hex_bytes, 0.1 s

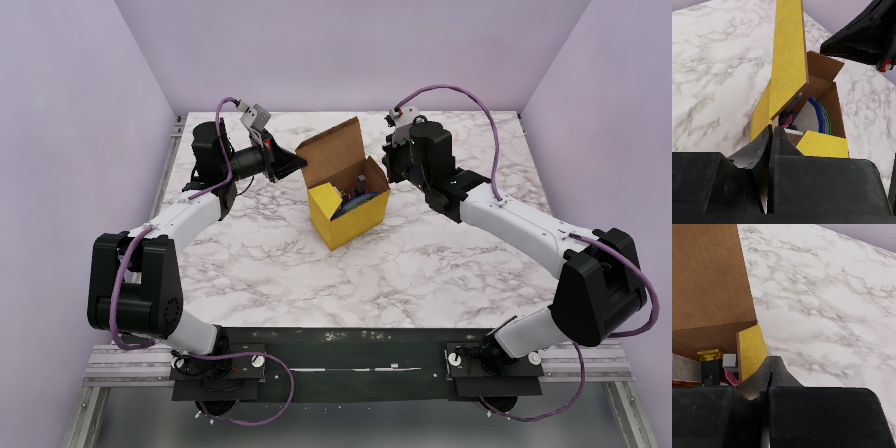R 118 632 518, -38 42 83, 91 -1 42, 0. L -76 613 500, 86 10 50, 50 -38 -78, 2. Camera 848, 0 88 48, 100 0 0

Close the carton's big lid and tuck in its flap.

800800800800800800FFF800800800800800800FFF
